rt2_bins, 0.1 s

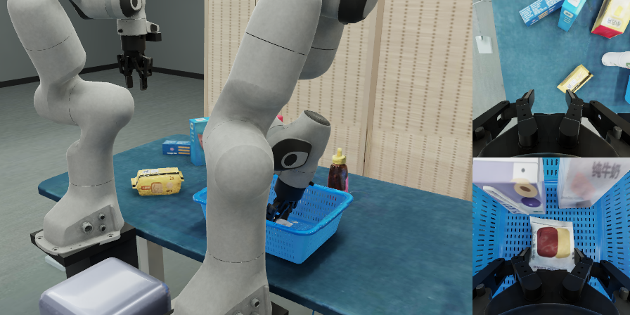R 318 -93 23, -4 32 -95, 99 13 0, 72. L 318 479 319, 0 -1 -100, 12 -99 1, 54. Camera -589 -802 633, 69 64 -34, 68 -73 0

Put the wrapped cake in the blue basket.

0 128 129 128 128 128 128 39 128 128 128 128 128 128 94
